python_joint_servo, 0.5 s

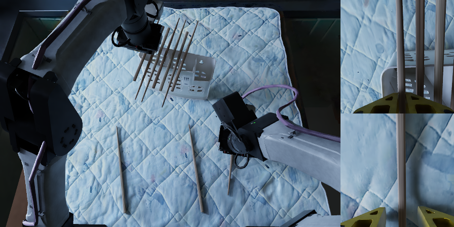R joints 29 86 37 -27 11 38, 246 -159 13, 30 -5 -95, -17 -99 0, 28. L joints -23 124 121 -71 -3 -8, 445 77 165, 28 -7 -96, -26 -97 -1, 5. Camera -1 0 698, 44 2 -90, 1 -100 -2
right.servo_j([0.511, 1.503, 0.641, -0.465, 0.199, 0.657])
right.gripper.move(0.028)
left.servo_j([-0.404, 2.156, 2.112, -1.235, -0.048, -0.137])
left.gripper.move(0.005)

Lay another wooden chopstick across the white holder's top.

right.servo_j([0.510, 1.507, 0.643, -0.471, 0.191, 0.657])
right.gripper.move(0.000)
left.servo_j([-0.403, 2.164, 2.130, -1.252, -0.046, -0.137])
left.gripper.move(0.018)
